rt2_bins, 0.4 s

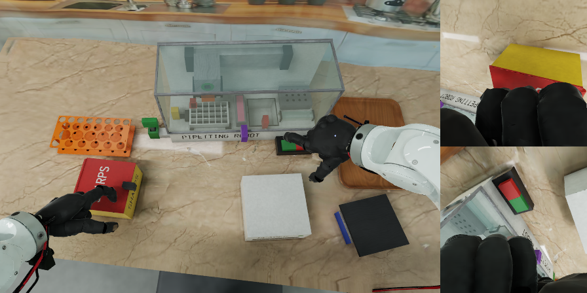R 453 -190 140, -11 3 -99, -84 -54 7, 89, tips -67 -87 183, -53 -211 202, -24 -119 108, -11 -113 98, 0 -120 88. L 261 261 127, -14 -68 -72, 83 31 -46, 62, tips -65 115 201, -51 186 198, -32 128 106, -16 126 95, -5 130 83. Camera 164 13 777, 41 3 -91, 9 -100 1

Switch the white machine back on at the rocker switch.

0 137 128 114 130 128 125 32 131 126 129 132 132 130 128 128 128 128 128 128 128 128 128 128 128 128 128 128 128 75 128 128 128 128 128 128 128 128 128 128 128 128 128 128 128
